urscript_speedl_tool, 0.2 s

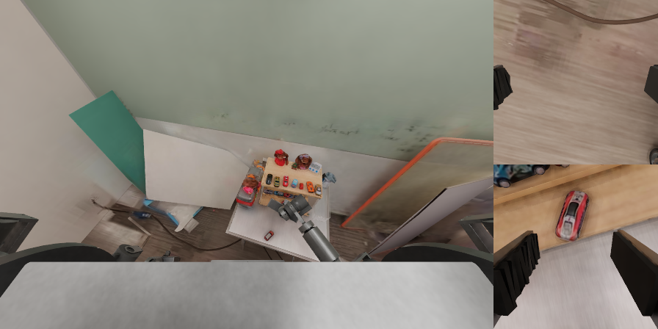R 214 916 419, 19 85 49, 86 10 -50, 50. L -528 1279 201, 1 98 21, 100 -1 0, 96. Base. Camera 1006, 0 77 64, 100 0 0

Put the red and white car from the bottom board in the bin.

speedl(in_tool([0.017, -0.042, 0.113, -0.48, -0.20, 0.50]), a=5) # right
rq_move(121) # right
speedl(in_tool([0.000, 0.000, 0.000, 0.00, 0.00, 0.00]), a=5) # left
rq_move(2) # left
set_base([0.000, 0.000, 0.00])
